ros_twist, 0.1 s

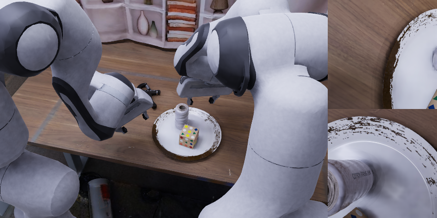R 510 -76 145, -10 17 -98, 49 -85 -19, 72. L 373 130 127, 25 -43 -87, 43 -75 50, 76. Camera -262 -118 897, 68 16 -72, 22 -97 0

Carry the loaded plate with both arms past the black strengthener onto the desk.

right_twist: {linear: {x: 0.039, y: -0.140, z: -0.015}, angular: {x: 0.42, y: 0.23, z: 0.01}}
right_gripper: {position: 0.071}
left_twist: {linear: {x: 0.000, y: 0.000, z: 0.000}, angular: {x: 0.00, y: 0.00, z: 0.00}}
left_gripper: {position: 0.078}
